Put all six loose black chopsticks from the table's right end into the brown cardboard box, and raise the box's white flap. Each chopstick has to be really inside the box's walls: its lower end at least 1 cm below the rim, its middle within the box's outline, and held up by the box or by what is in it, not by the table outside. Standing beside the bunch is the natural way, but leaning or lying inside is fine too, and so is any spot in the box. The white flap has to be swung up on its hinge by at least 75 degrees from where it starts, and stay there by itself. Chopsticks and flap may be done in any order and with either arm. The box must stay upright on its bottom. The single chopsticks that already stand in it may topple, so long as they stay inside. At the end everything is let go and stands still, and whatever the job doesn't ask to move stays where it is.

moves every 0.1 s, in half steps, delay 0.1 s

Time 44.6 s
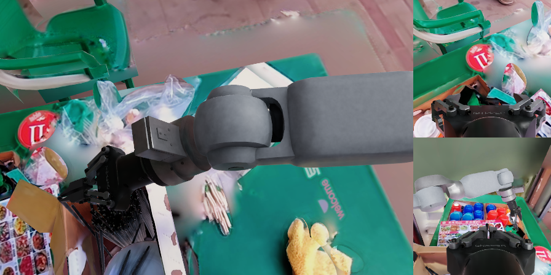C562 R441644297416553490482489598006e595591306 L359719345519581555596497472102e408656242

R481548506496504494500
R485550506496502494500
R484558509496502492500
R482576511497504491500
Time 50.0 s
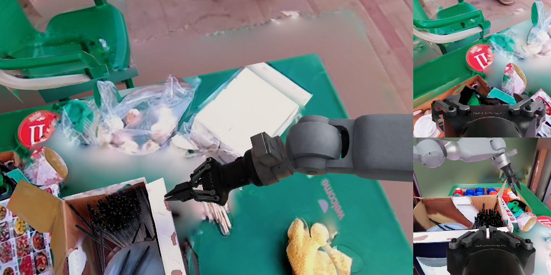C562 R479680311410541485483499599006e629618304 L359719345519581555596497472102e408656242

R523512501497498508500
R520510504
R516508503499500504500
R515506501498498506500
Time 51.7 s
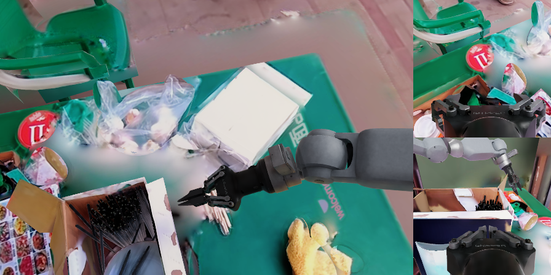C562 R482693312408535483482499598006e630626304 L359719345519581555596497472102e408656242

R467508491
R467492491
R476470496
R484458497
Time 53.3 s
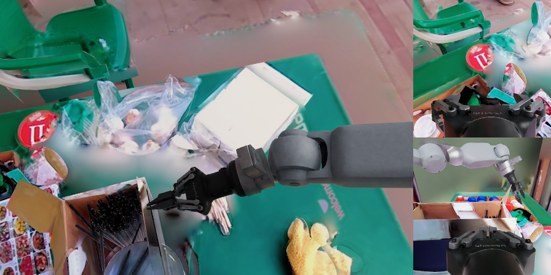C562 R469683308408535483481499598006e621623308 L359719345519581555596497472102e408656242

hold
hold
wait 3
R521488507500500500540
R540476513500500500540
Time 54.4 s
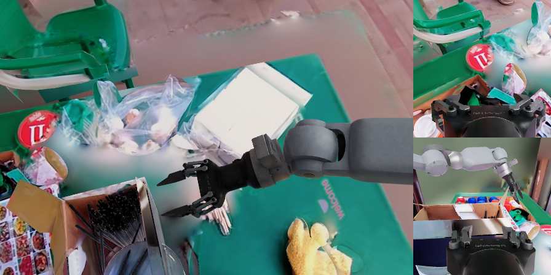C562 R478674310408535482481500598075e628620305 L359719345519581555596497472102e408656242

R509476505502500501527
R501500496500498500514
R501500496500500500505
hold
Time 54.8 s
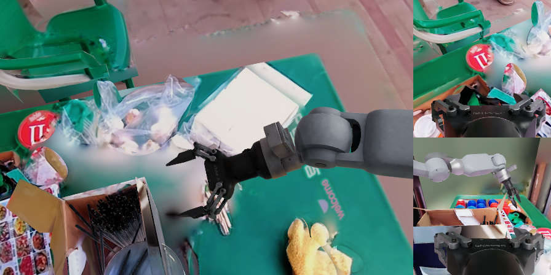C562 R479671311408535483481499598102e632618302 L359719345519581555596497472102e408656242

hold
hold
hold
hold
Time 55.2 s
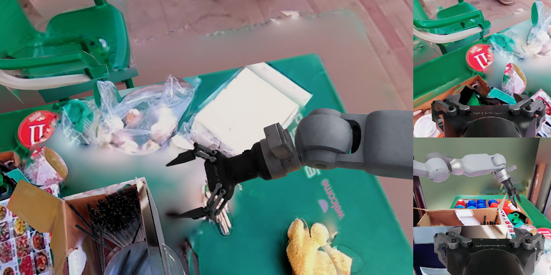C562 R479671311408535483481499598102e632618302 L359719345519581555596497472102e408656242

hold
hold
hold
hold
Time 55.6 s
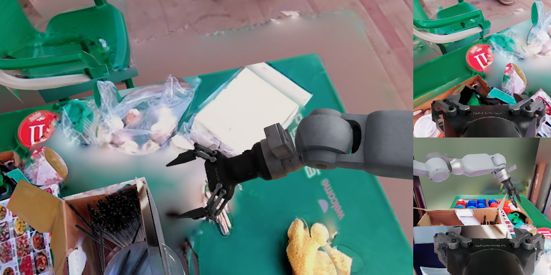C562 R479671311408535483481499598102e632617302 L359719345519581555596497472102e408656242

hold
hold
hold
hold
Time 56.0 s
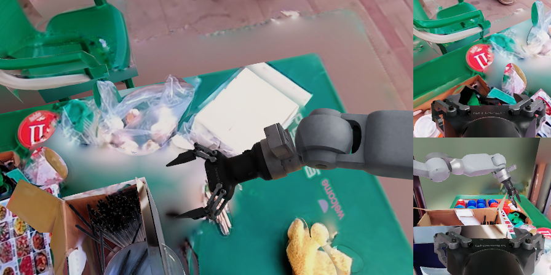C562 R479671311408535483481499598102e632617302 L359719345519581555596497472102e408656242

hold
hold
hold
hold
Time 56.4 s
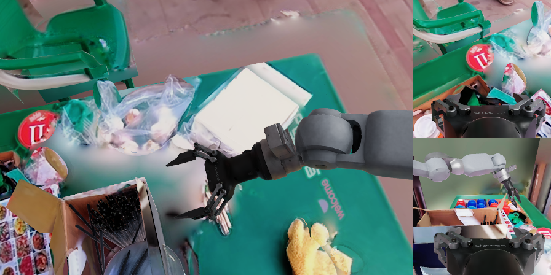C562 R479671311408535483481499598102e632617302 L359719345519581555596497472102e408656242

done
